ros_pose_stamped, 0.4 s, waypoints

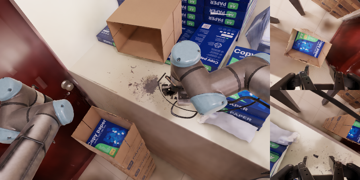R 407 -122 188, 22 0 -98, 26 96 6, 58. L 492 401 186, 24 -3 -97, 28 96 4, 57. Camera 3 -3 846, 60 6 -80, -19 -96 -22
right_pose: {position: {x: 0.4073, y: -0.1223, z: 0.1880}, orientation: {x: 0.133, y: 0.985, z: 0.017, w: 0.108}}
right_gripper: {position: 0.0575}
left_pose: {position: {x: 0.4917, y: 0.4009, z: 0.1861}, orientation: {x: 0.141, y: 0.982, z: 0.004, w: 0.122}}
left_gripper: {position: 0.0566}

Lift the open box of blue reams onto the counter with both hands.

right_pose: {position: {x: 0.4214, y: 0.0037, z: 0.0721}, orientation: {x: 0.210, y: 0.976, z: 0.006, w: 0.058}}
right_gripper: {position: 0.0572}
left_pose: {position: {x: 0.5491, y: 0.4215, z: 0.0698}, orientation: {x: 0.213, y: 0.975, z: 0.003, w: 0.068}}
